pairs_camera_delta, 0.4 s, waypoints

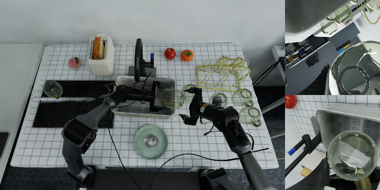R 186 37 726, -33 -15 93, -14 98 11, 99. L 120 12 799, 97 9 23, 12 -98 -14, 88. Camera 937, -2 -42 -91

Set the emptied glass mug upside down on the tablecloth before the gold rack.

R: position x=-15 y=-11 z=+42 rotation rx=+0.5 ry=+0.1 rz=+0.5 grip=+1 | L: position x=+0 y=+0 z=+0 grip=-41
